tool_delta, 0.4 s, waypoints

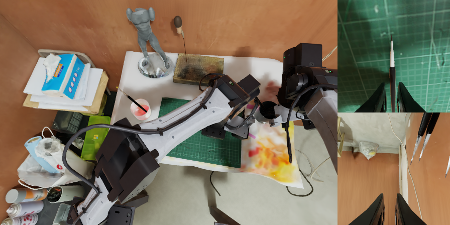R 373 459 166, 80 60 0, 0 0 100, 16. L 97 594 172, 0 100 0, -26 0 -97, 16. Camera 638, -7 93 36, 100 8 0

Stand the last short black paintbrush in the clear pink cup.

R500500500500500500501 L500500523501500500501
